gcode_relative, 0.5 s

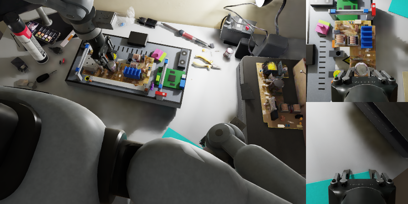R 171 -384 12, 14 -10 -98, -59 -81 -1, 49. L 382 16 157, -1 -17 -98, -100 5 0, 34. Camera -36 -206 865, 39 7 -92, 17 -99 0

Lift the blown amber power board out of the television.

T1 G91 G1 X22.0 Y-6.8 Z42.6 A-1.2 B-3.4 C4.6 S48.5
T2 G91 G1 X54.3 Y28.7 Z0.0 A-0.1 B0.2 C-0.2 S0.0
